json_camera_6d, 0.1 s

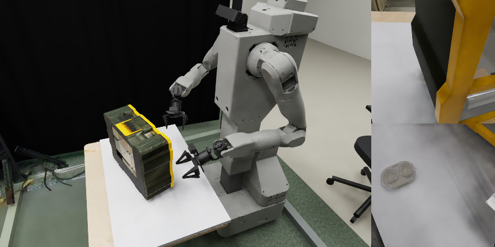R -61 23 1406, -5 99 -11, -99 -4 11, 89. L -20 216 1159, -89 46 -5, -34 -56 76, 89. Camera 969, 0 -83 -56
{"right": {"position": [-0.061, 0.023, 1.406], "rotation": [-0.100, -0.113, -0.989, -0.994, -0.041, 0.105], "gripper": 0.089}, "left": {"position": [-0.020, 0.216, 1.159], "rotation": [-0.322, -0.690, -0.648, -0.335, -0.557, 0.760], "gripper": 0.089}}

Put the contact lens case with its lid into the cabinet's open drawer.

{"right": {"position": [-0.045, 0.069, 1.391], "rotation": [0.099, 0.021, -0.995, -0.993, 0.070, -0.097], "gripper": 0.089}, "left": {"position": [-0.021, 0.216, 1.162], "rotation": [-0.322, -0.690, -0.648, -0.336, -0.557, 0.760], "gripper": 0.089}}
